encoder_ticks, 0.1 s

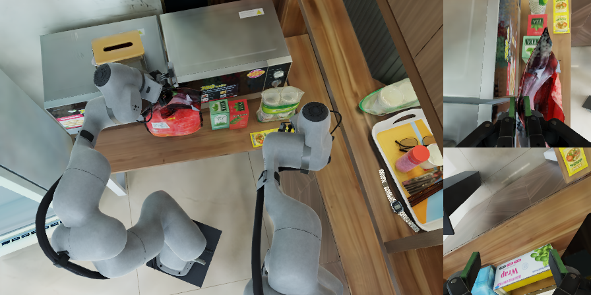R joints -14 -33 28 -137 5 105 -82, 376 -128 351, 0 -17 -99, 100 4 -1, 86. L joints -28 -44 56 -138 7 128 78, 440 410 368, 45 -34 -83, -78 -60 -17, 9. Camera -111 11 1589, 32 12 -94, 35 -94 0
1889,1670,2366,490,2110,3245,1115,86,1728,1549,2682,481,2127,3501,2936,9

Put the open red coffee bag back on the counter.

1889,1670,2366,490,2110,3245,1115,85,1706,1544,2740,446,2144,3557,2996,0
